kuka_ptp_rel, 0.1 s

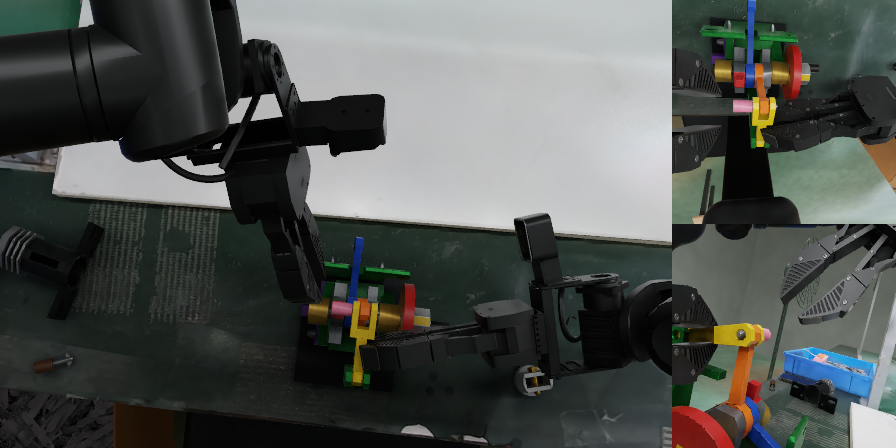R joints -89 -72 129 -123 -116 23 44, 202 -31 152, -25 97 -7, 23 -1 -97, 14. L joints -117 34 -111 -109 84 62 -59, 269 43 206, -54 -26 -80, -83 3 56, 28. Camera 203 9 893, 18 2 -98, 9 -100 0

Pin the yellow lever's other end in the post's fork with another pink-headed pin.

R: GRIP(0.0)
L: PTP_REL {A1 -0.59, A2 0.02, A3 -1.10, A4 0.49, A5 -2.95, A6 -0.55, A7 -1.75}
L: GRIP(33.8)
